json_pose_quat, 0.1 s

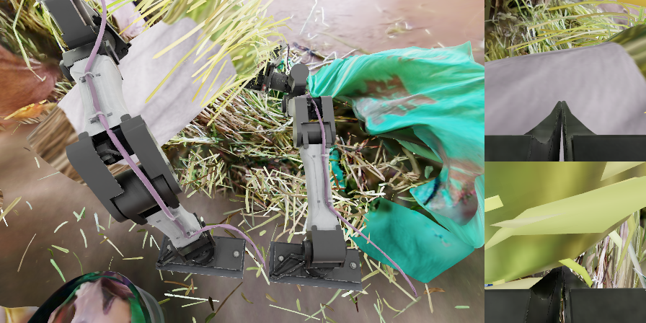R 551 92 171, 19 98 10, 48 0 -88, 0. L 437 382 409, 87 32 -38, 46 -80 39, 0. Camera -85 2 842, 45 8 -89, 10 -99 -4
{"right": {"position": [0.551, 0.092, 0.171], "rotation": [0.698, -0.664, -0.101, -0.248], "gripper": 0.000}, "left": {"position": [0.437, 0.382, 0.409], "rotation": [0.021, 0.768, 0.318, 0.556], "gripper": 0.000}}

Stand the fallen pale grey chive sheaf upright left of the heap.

{"right": {"position": [0.551, 0.092, 0.175], "rotation": [0.700, -0.662, -0.099, -0.248]}, "left": {"position": [0.412, 0.364, 0.374], "rotation": [0.021, 0.795, 0.333, 0.507]}}
